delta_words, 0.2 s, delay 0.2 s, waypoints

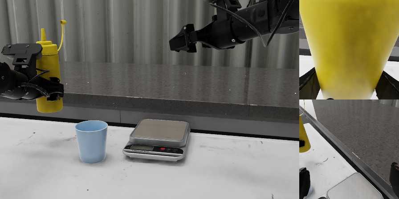R 91 68 715, -64 29 72, 75 1 66, 98. L -256 196 784, 19 39 90, 98 -2 -19, 62. Camera 336, 0 27 96, 100 0 0

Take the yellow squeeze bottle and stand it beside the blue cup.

R right 0 tipaway 0 open 1 L left 25 down 50 tipaway 1 tipleft 2 close 10
